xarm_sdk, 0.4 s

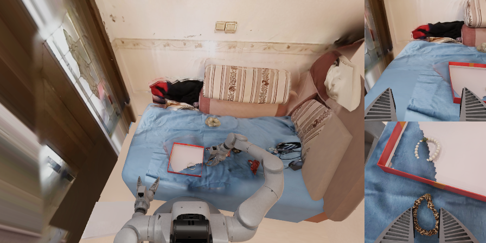R 526 -184 32, -5 38 -93, 99 14 1, 45. L 335 257 177, 93 0 -38, -1 -100 -1, 119. Camera -119 15 1273, 66 2 -75, 1 -100 -2
right.set_servo_cartesian([526.3, -184.3, 32.2, 179.5, -22.2, 98.5])
right.set_gripper_position(320)
left.set_servo_cartesian([334.8, 257.3, 177.2, -179.0, -67.7, -1.2])
left.set_gripper_position(843)

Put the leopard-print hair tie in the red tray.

right.set_servo_cartesian([528.8, -185.6, 83.1, 179.4, -21.9, 98.3])
right.set_gripper_position(3)
